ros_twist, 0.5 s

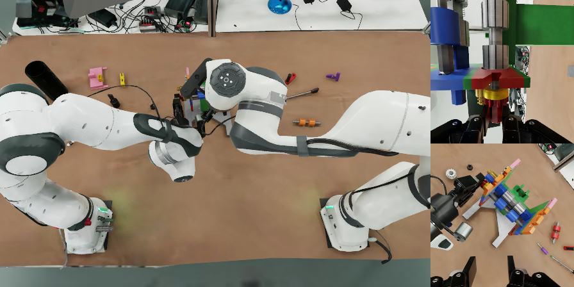R 282 -6 412, 40 6 -91, 73 -62 28, 44. L 418 150 236, 99 10 -12, -12 -2 -99, 17. Camera -177 3 1172, 39 0 -92, -1 -100 0

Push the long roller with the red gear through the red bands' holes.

right_twist: {linear: {x: 0.000, y: 0.000, z: 0.000}, angular: {x: 0.00, y: 0.00, z: 0.00}}
right_gripper: {position: 0.044}
left_twist: {linear: {x: 0.002, y: -0.010, z: 0.001}, angular: {x: 0.00, y: 0.00, z: 0.00}}
left_gripper: {position: 0.000}
